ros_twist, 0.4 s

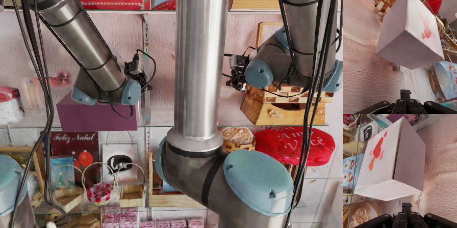R 565 -337 179, 74 27 -61, 64 0 77, 0. L 624 -18 145, 58 -59 -56, -64 8 -76, 1. Camera -338 -59 421, 92 -5 -38, -5 -100 1

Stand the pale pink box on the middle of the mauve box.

right_twist: {linear: {x: 0.004, y: -0.009, z: -0.028}, angular: {x: 0.00, y: 0.00, z: 0.00}}
right_gripper: {position: 0.000}
left_twist: {linear: {x: -0.004, y: -0.031, z: -0.009}, angular: {x: 0.02, y: -0.02, z: -0.02}}
left_gripper: {position: 0.000}
